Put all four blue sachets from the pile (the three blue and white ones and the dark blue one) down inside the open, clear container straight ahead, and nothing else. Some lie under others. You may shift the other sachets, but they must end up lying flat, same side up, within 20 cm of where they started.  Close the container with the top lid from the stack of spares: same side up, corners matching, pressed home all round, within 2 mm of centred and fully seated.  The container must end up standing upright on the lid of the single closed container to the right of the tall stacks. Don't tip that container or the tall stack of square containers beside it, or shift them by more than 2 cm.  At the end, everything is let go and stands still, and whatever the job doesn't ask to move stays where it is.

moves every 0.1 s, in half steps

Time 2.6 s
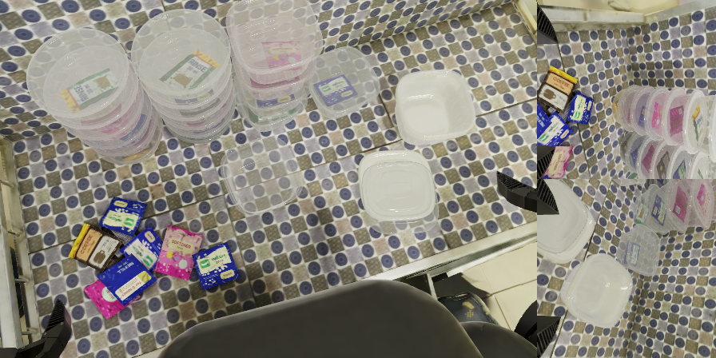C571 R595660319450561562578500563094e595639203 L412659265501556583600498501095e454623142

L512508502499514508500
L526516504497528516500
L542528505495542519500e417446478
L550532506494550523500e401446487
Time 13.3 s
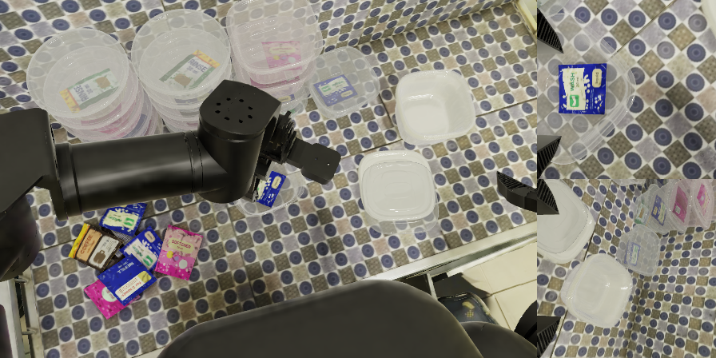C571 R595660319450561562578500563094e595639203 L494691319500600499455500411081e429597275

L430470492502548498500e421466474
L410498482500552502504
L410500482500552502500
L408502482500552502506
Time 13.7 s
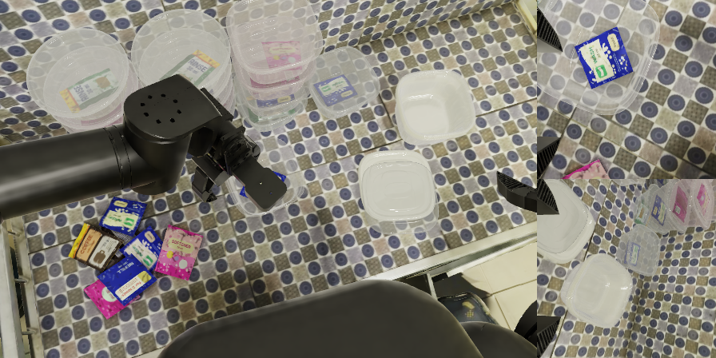C571 R595660319450561562578500563094e595639203 L478689315501600499423500436084e414591270

L407502484502552502500
L407504484502552502505
L409508484500552500500
L401512483500552500500
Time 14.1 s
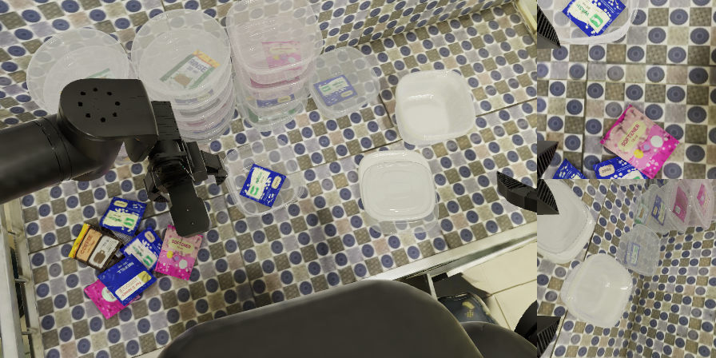C571 R595660319450561562578500563094e595639203 L460690311501600500404501473089e406586264

L396514482500552502500
L392520479500550502500
L390524479500550502500
L394528480500548502500
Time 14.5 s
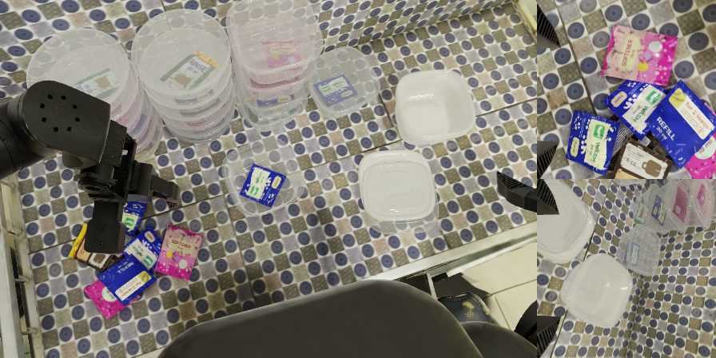C571 R595660319450561562578500563094e595639203 L441694307501600500400501508089e402583261

L404526481500546502500
L425520485500534502500
L447514491498522500500
L475506494498512500500
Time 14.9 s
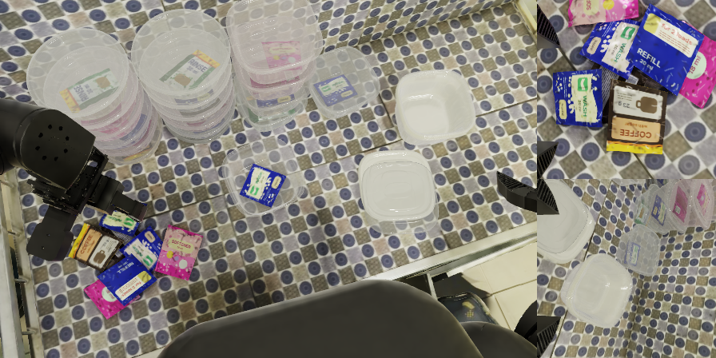C571 R595660319450561562578500563094e595639203 L425699305500600500407500536089e399583258

L488500498
hold
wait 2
L498526500500496500500
L498554502500492500500
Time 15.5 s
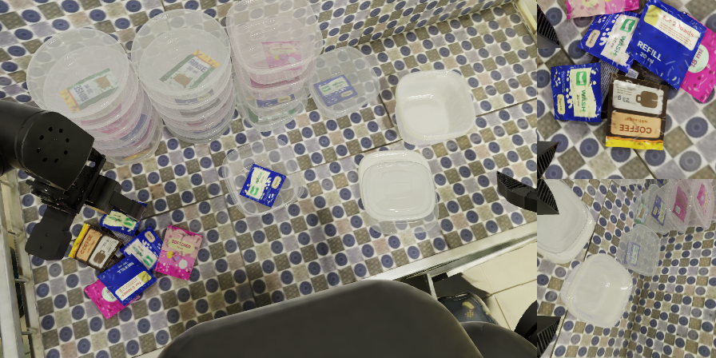C571 R595660319450561562578500563094e595639203 L424701305500600500406500535089e399584258

L501562496500494500500
L501554496
L501540496
L503528496
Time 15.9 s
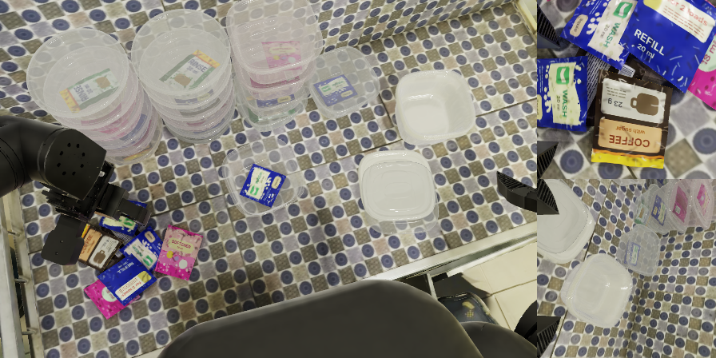C571 R595660319450561562578500563094e595639203 L424712305500600500406499533089e401590260

L502514498
L502506498
L500502500498500500494
L502502500498500500494
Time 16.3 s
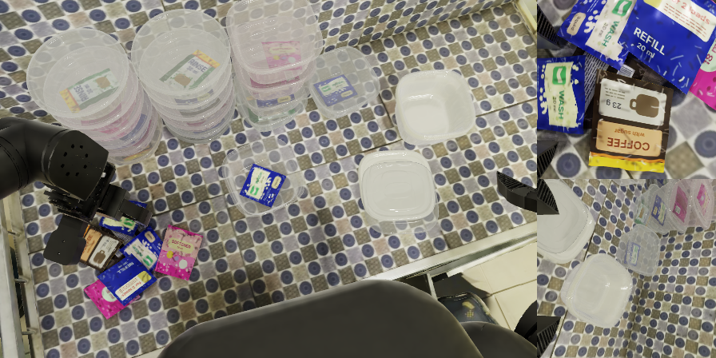C571 R595660319450561562578500563094e595639203 L424713305500600500405500533088e402591260

L500502500500500500489
L500502498500500500489
L500500498500500500489
L500500498500500500489
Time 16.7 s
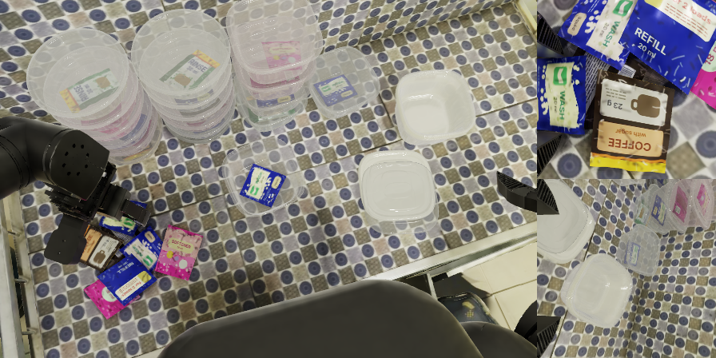C571 R595660319450561562578500563094e595639203 L424713305500600500406500533074e402591261

L500500498500500500489
L498500498500498500491
L498500498500498500494
L498502498500500500494
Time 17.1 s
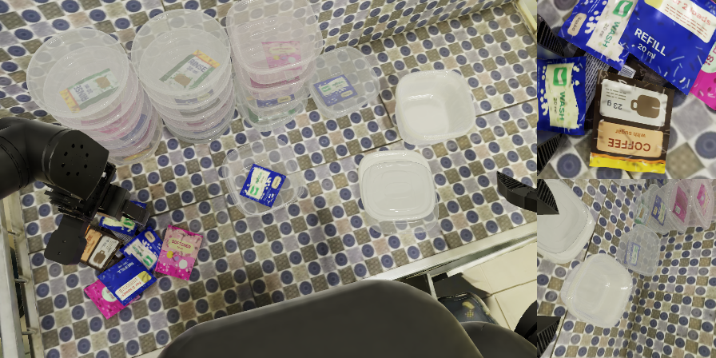C571 R595660319450561562578500563094e595639203 L424713305500600500405500533073e402591260

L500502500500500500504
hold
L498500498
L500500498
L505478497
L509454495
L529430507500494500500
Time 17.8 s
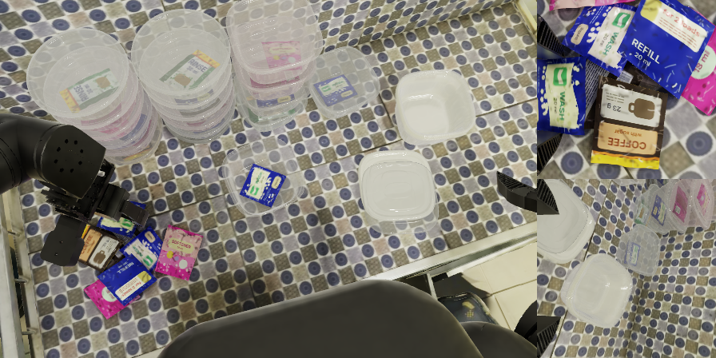C571 R595660319450561562578500563094e595639203 L426707304499600499405500531073e401588260

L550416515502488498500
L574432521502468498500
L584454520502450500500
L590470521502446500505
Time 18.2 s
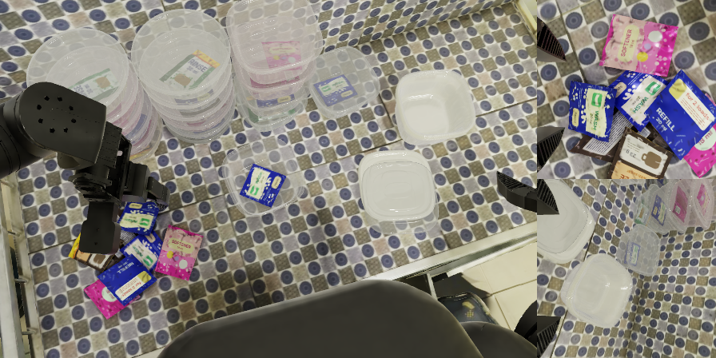C571 R595660319450561562578500563094e595639203 L441695308499600500400499503067e401584260

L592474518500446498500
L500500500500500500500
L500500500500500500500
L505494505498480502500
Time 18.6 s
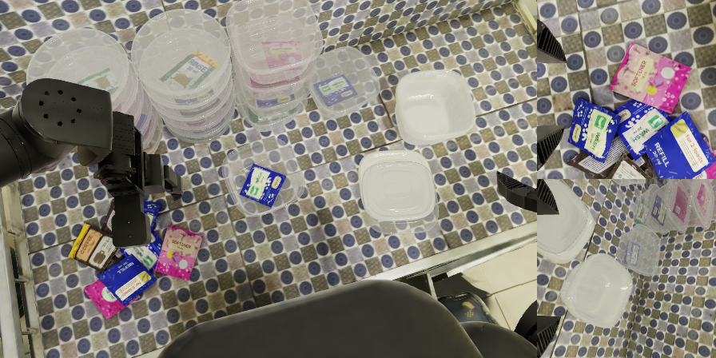C571 R595660319450561562578500563094e595639203 L446693309499600500401499488065e402585261

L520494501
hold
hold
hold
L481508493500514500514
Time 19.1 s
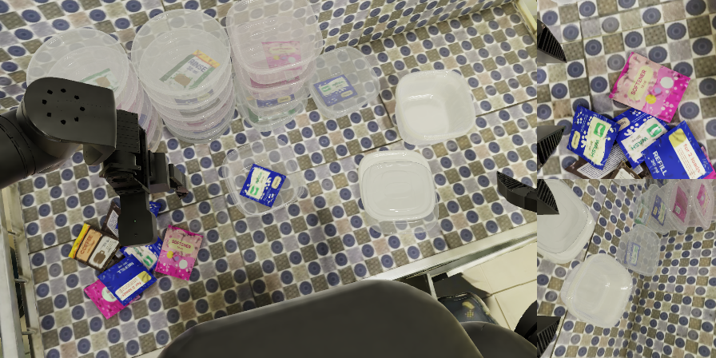C571 R595660319450561562578500563094e595639203 L447693309500600500401500487065e402585261

L460518487500530500508
L438524483500538502517
L432526484500544500512
L445520487500534500514
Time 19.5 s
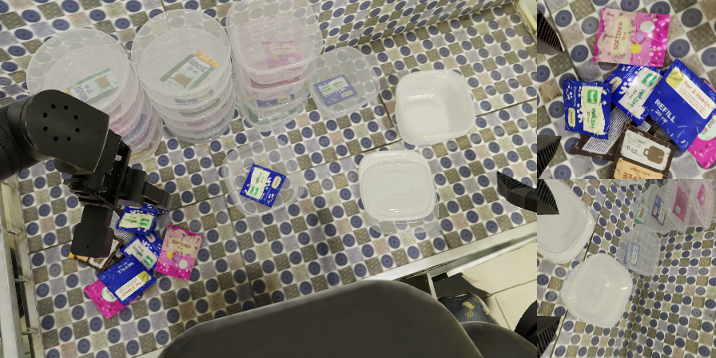C571 R595660319450561562578500563094e595639203 L436698306500600500402500519083e401585260

L459514489500522502509
L481506495500512500505
L494500497
hold
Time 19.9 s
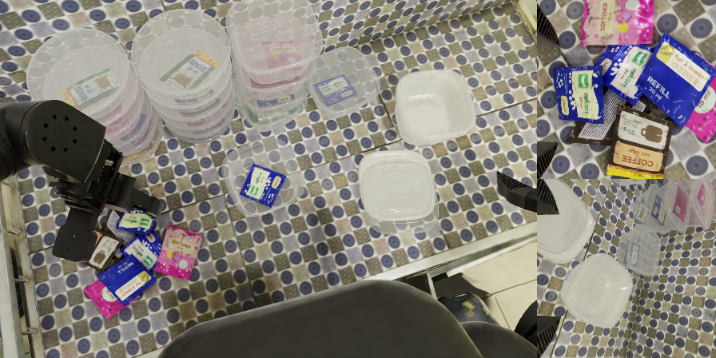C571 R595660319450561562578500563094e595639203 L433699305500600500403500526090e400585259

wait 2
L496524489
L492548476498498498500
L495558473
L496554485
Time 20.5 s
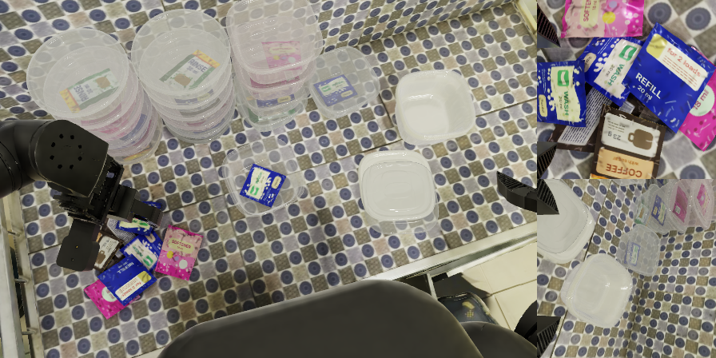C571 R595660319450561562578500563094e595639203 L431707302501600500403501525090e400589259

L501540494
L503528494
L500514500
L500506500
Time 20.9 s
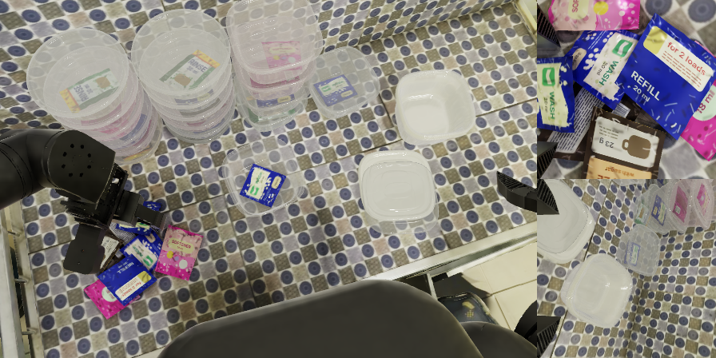C571 R595660319450561562578500563094e595639203 L431712301501600499403501525090e401592259

L500502500500500498494
L502502498500502498494
L500502500500500500489
L500502500500500500489
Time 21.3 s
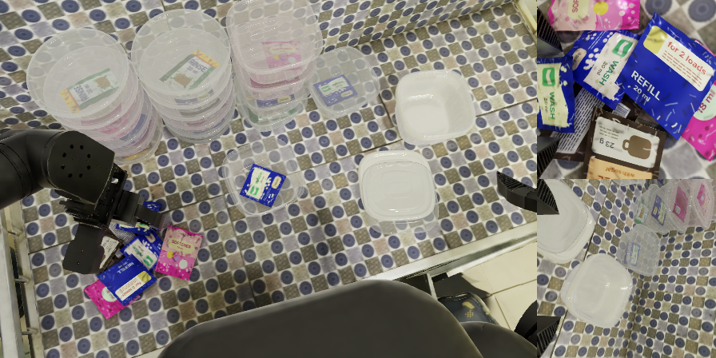C571 R595660319450561562578500563094e595639203 L431712301502600500403502525082e401592259

L500502500500500500489
L500502500500500500489
L500502498500500500489
L502502498500500500490
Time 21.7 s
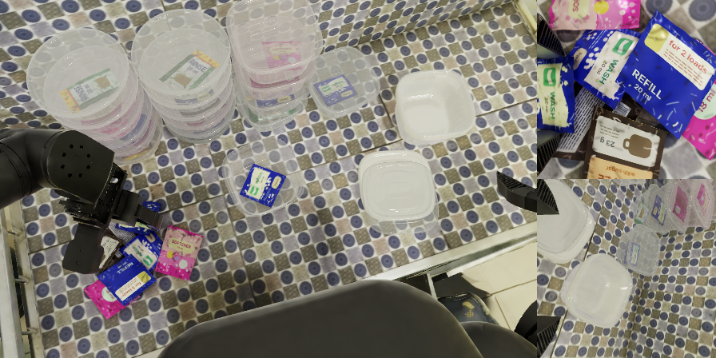C571 R595660319450561562578500563094e595639203 L431712302502600500403502525074e401592259

L502502498500500500494
L502502498500500500494
L502502498500500500494
L502502498500500500504
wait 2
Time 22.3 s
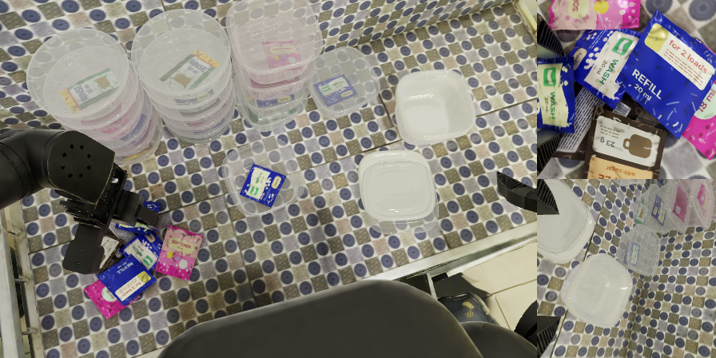C571 R595660319450561562578500563094e595639203 L431712302502600500403502525073e401591259

L504480499
L508456501
L526432513500492500500
L547418520500484500500
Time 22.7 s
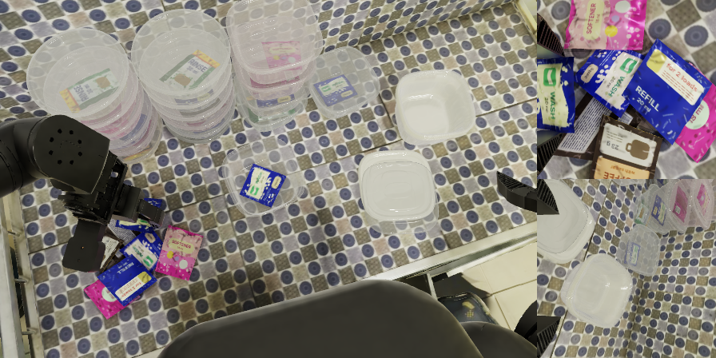C571 R595660319450561562578500563094e595639203 L435702301502600498402502520073e400587259

L567434526502468500500
L576456529502452500500
L581470524500446500500
L583472522500446500500
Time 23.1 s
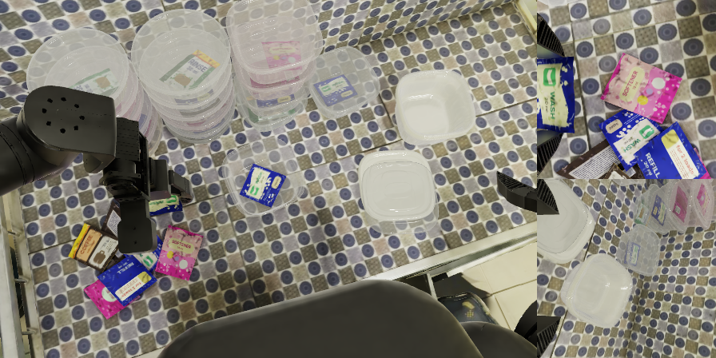C571 R595660319450561562578500563094e595639203 L448693307501600499401501488073e401585260

L588478521500446500500
L590482521500446500500
L594488520500446500500
L598494523500446500500
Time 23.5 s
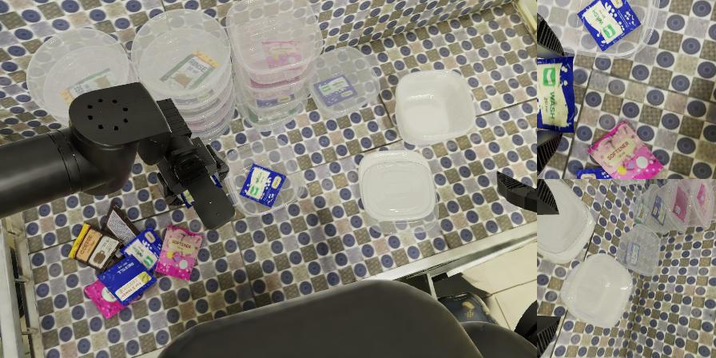C571 R595660319450561562578500563094e595639203 L468689313500600500418500443073e408590265

L600498521500448498500
L600500521500446498500
L596502521500448500500
L592502522500452500500
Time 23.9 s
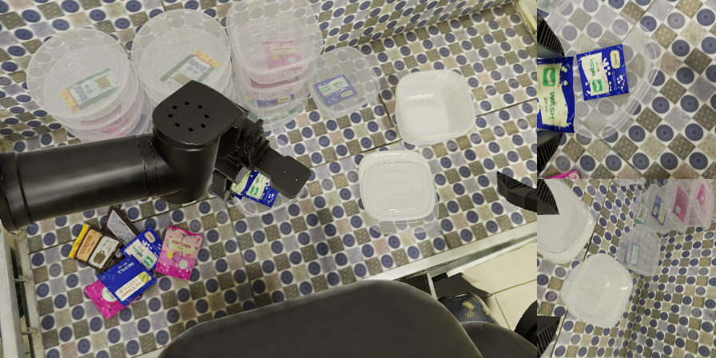C571 R595660319450561562578500563094e595639203 L485690317500600501443500418073e420596272

L570502516498462500500
L551500513498472500500
L525500508500486500500
L510500502
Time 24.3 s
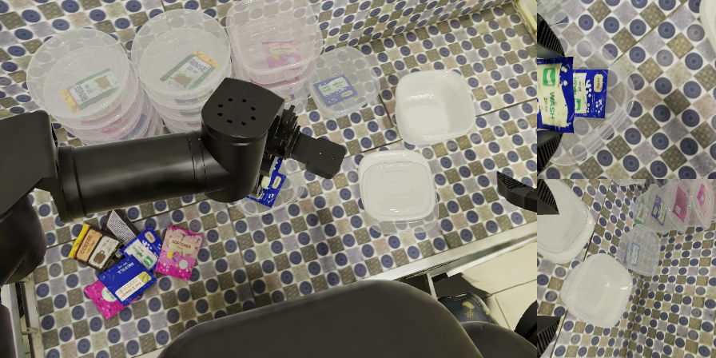C571 R595660319450561562578500563094e595639203 L496690320500600500461500408073e431600276

hold
hold
L502532498
L507564497500496498500
L505582493
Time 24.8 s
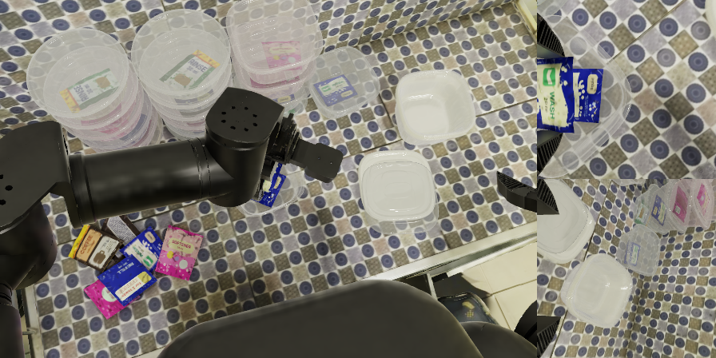C571 R595660319450561562578500563094e595639203 L497698320501600500462501407073e433604275

L503580494
L500562498
L500546498
L500522500e508524491
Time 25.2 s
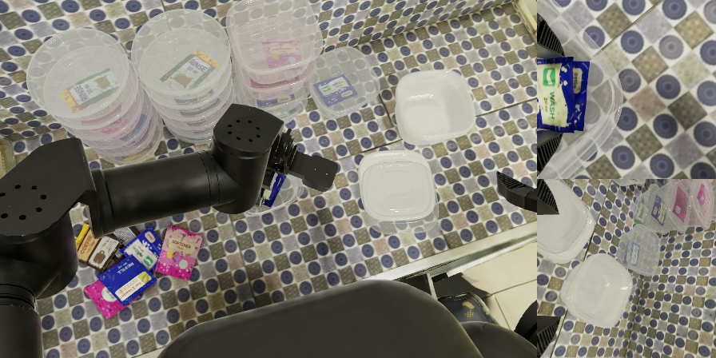C571 R595660319450561562578500563094e595639203 L497709320500600500462500407073e436611273

L500508498e503516494
L504500499500500500514
L502500500500500500506
hold
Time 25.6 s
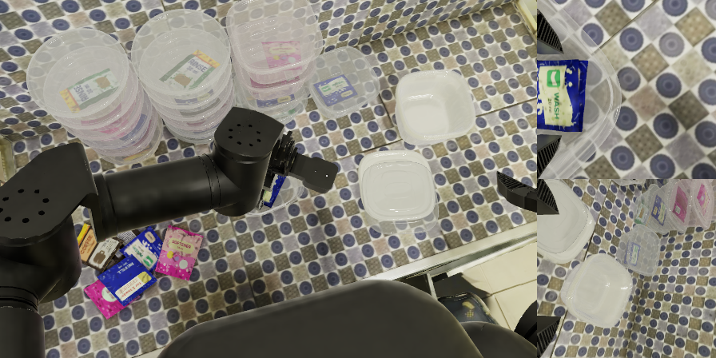C571 R595660319450561562578500563094e595639203 L497710320500600500462500407080e436612273

hold
hold
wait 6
L500464500
L500430500
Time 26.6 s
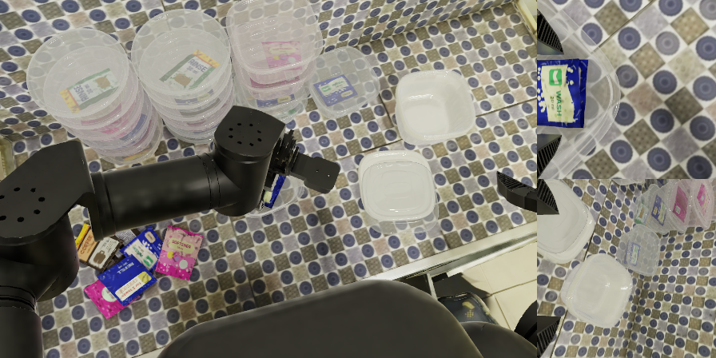C571 R595660319450561562578500563094e595639203 L497708319500600499462499408079e436612273

L491398503
L483386495502502500500
L444426470504510501500
L412474444504518499500
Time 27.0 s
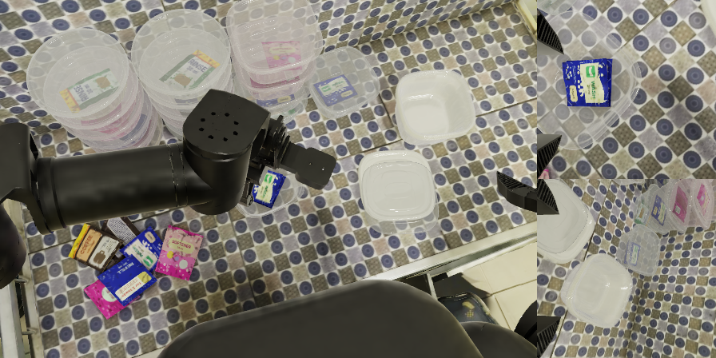C571 R595660319450561562578500563094e595639203 L490688314501600501457501410079e423600272

L393502429500518500507
L399500428500518500507
L398504430502518500509
L397508427502518500506
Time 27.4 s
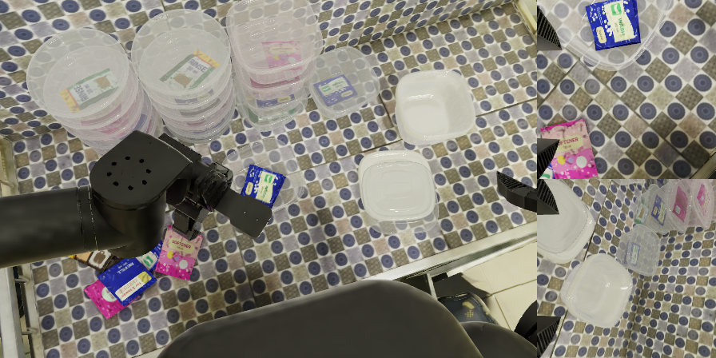C571 R595660319450561562578500563094e595639203 L468689300501600502445502416087e401595258

L397514426500516500500
L399516428500514500500
L399522428500514500500
L399526428500514498500
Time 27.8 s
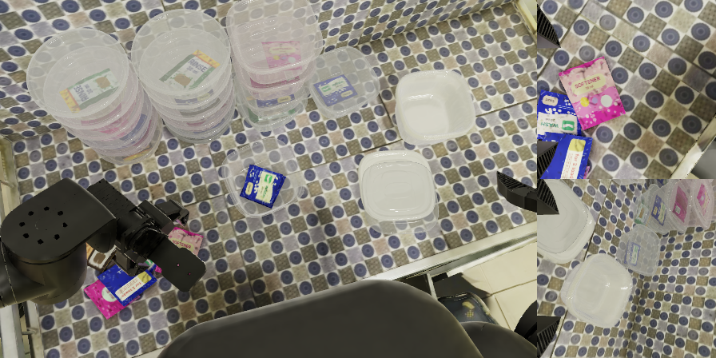C571 R595660319450561562578500563094e595639203 L448693285502600502435503424090e386591239

L404528431500512500500
L412528436500510500500
L435522452500508500500
L449518467500504500500
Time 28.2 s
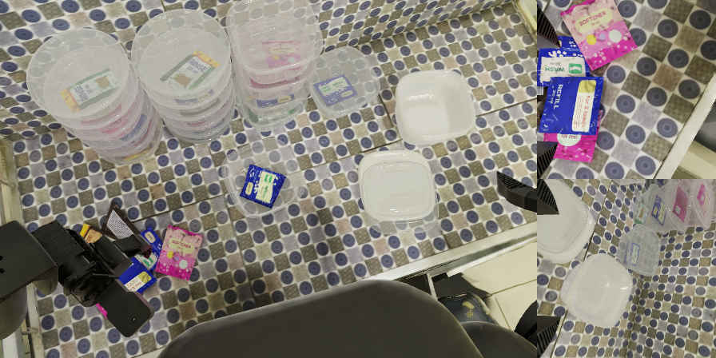C571 R595660319450561562578500563094e595639203 L432698274502600502429503429090e380589222

L476508486
L489502494
hold
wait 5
L500526500
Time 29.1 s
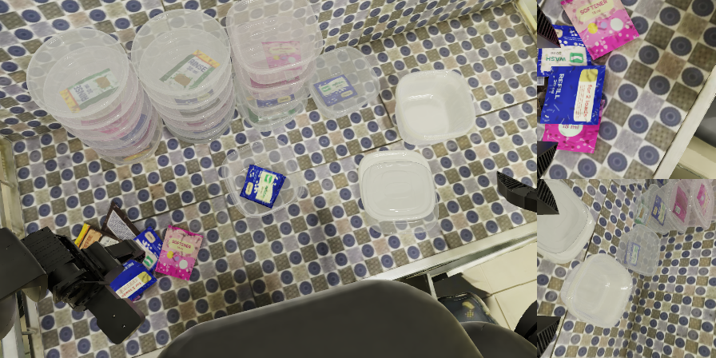C571 R595660319450561562578500563094e595639203 L430700273503600503429504429090e379589220

L500552500
L497560493
L497552493
L499538496
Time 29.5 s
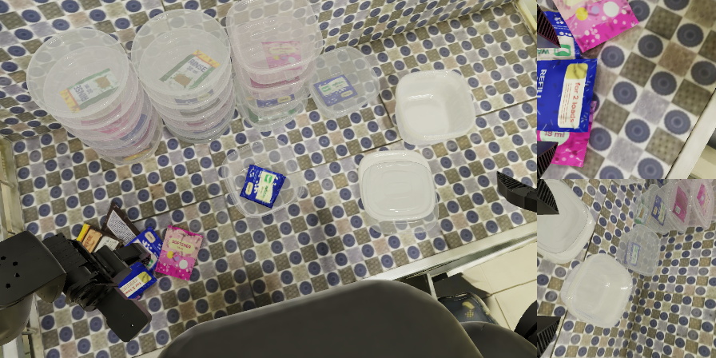C571 R595660319450561562578500563094e595639203 L430710273503600503429504429090e381592224

L500526498
L500514500
L498506498
L500502498500498500494
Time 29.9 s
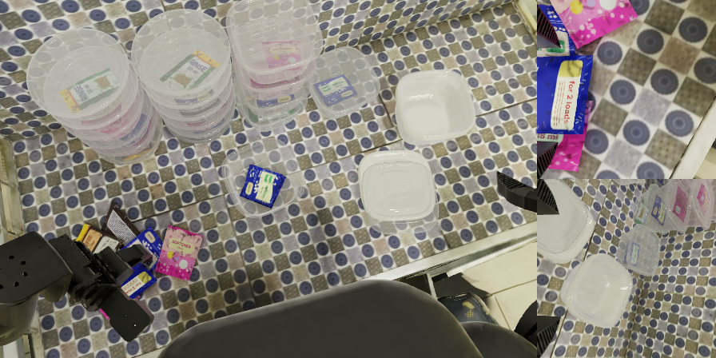C571 R595660319450561562578500563094e595639203 L430712273503600503429504429089e381594226

L500502498500498500494
L500502498500500500489
L500502500498500500489
L500502498498500500489
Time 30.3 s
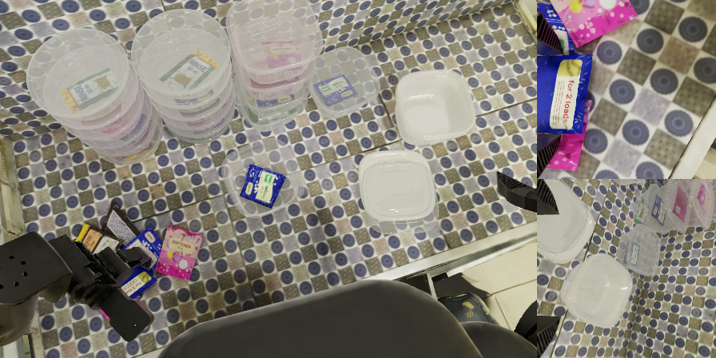C571 R595660319450561562578500563094e595639203 L430712272503600502430504429078e381594226

L500500500500500500489
L500500500500500500490
L500500500500500500494
L500500500500500500494
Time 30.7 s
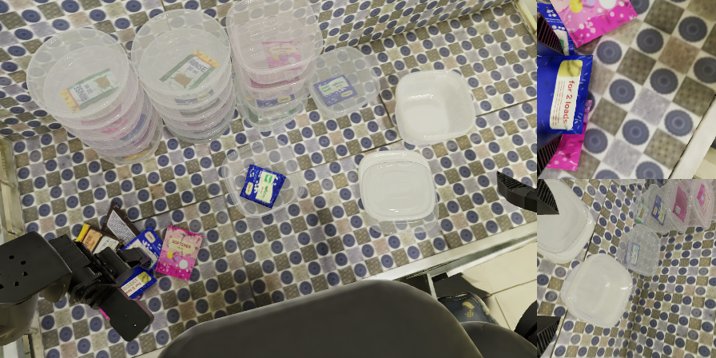C571 R595660319450561562578500563094e595639203 L430712272503600502429504429077e381593225

L500500500500500500494
L500500500500500500504
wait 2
L504478503
L507454505
L534432528
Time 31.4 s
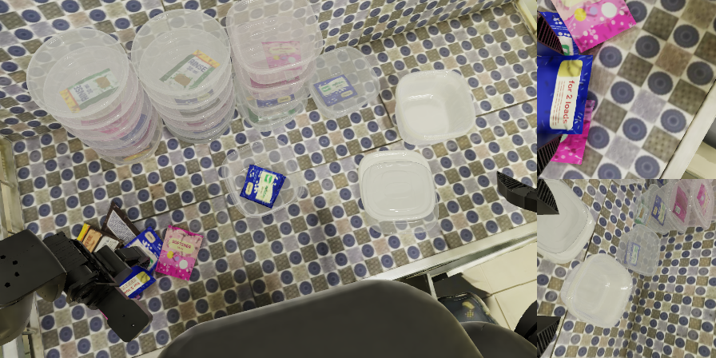C571 R595660319450561562578500563094e595639203 L431706273502600501430503429077e381592226

L555420546
L584434567
L601456576502502502500
L608466577
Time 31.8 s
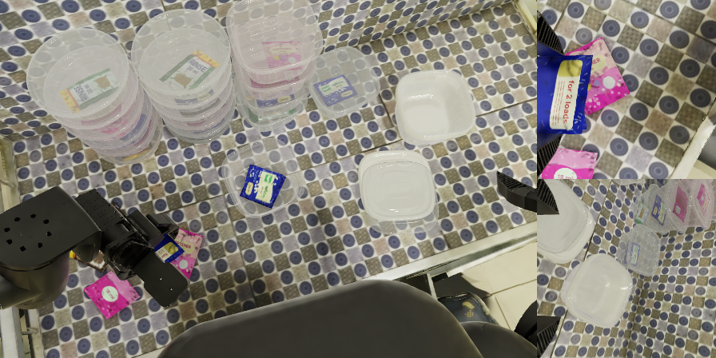C571 R595660319450561562578500563094e595639203 L448694286502600502430502429077e387590240

L606468577
L606474579500500500500
L608480577
L608490577498500502500
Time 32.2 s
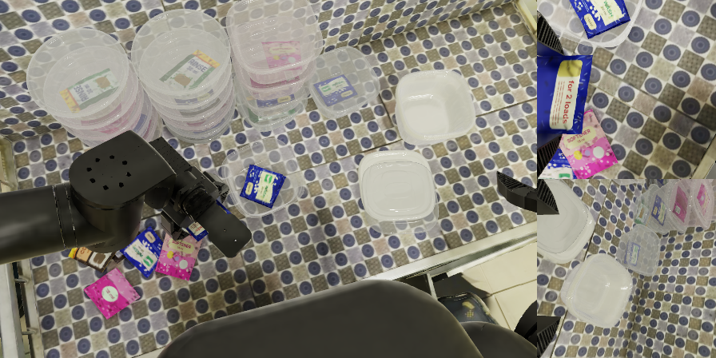C571 R595660319450561562578500563094e595639203 L468690300501600501429502429077e400592258

L606496579
L603500576
L598502570
L576502554
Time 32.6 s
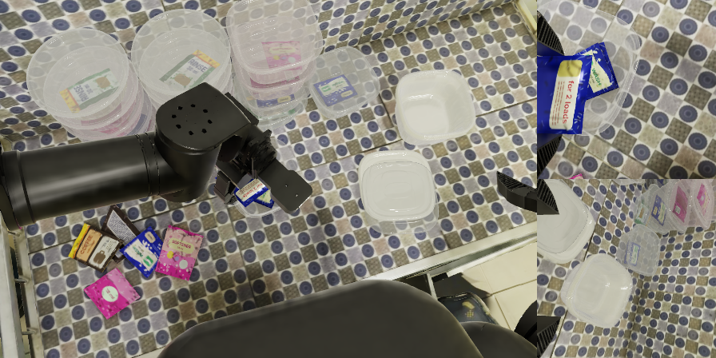C571 R595660319450561562578500563094e595639203 L490690316500600501429501430077e421596273

L556502540
L527502519
L511500504
hold
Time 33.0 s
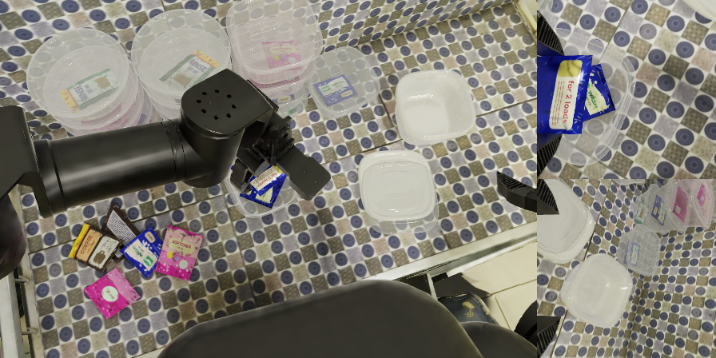C571 R595660319450561562578500563094e595639203 L495690320500600501429501429077e428597275

hold
L503500496
L503500496
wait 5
L503526496
L503552492500498502500
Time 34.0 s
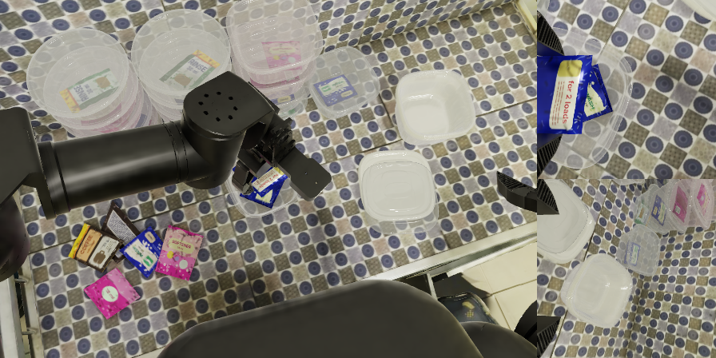C571 R595660319450561562578500563094e595639203 L496693320501600500430501429077e429599275

L499562492
L498560498
L498546502e508540491
L498536498e504536489
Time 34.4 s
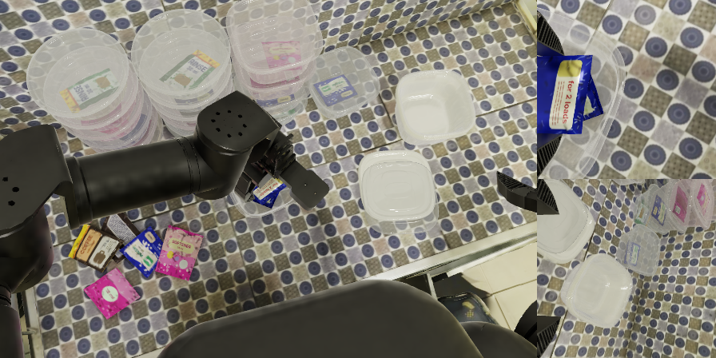C571 R595660319450561562578500563094e595639203 L496703319499600500430500429077e432605274

L500518498
L498506502
L499500504500500500514
L497500504500500500505
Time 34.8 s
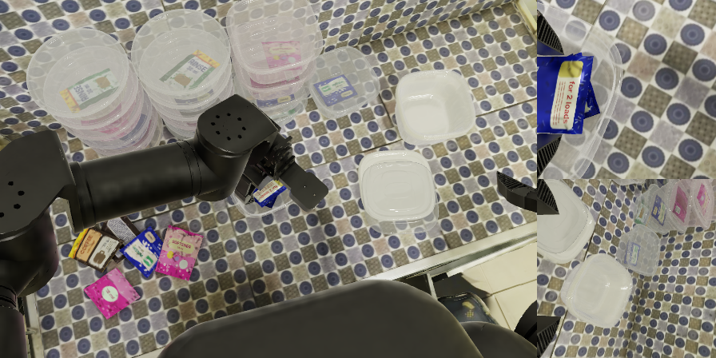C571 R595660319450561562578500563094e595639203 L496705319500600500430499429080e432607274

hold
hold
hold
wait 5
L500462500
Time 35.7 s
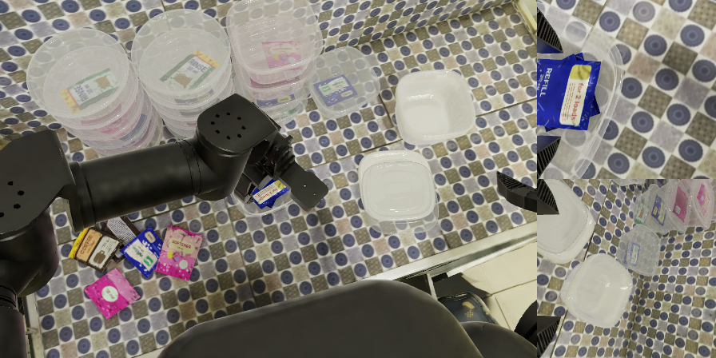C571 R595660319450561562578500563094e595639203 L496704319499600499430499429082e431606273

L500422500
L469412489
L438426471502504498500
L405462451500506498505
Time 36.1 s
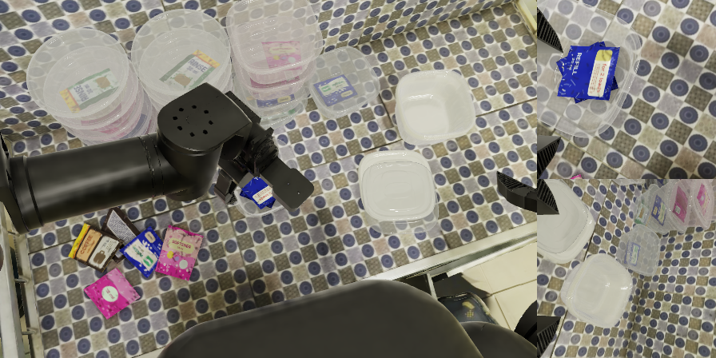C571 R595660319450561562578500563094e595639203 L486690314500600500429500430082e418598270

L394486441502506498505
L383508435500504502507
L387512436500506500505
L387518438500506500500
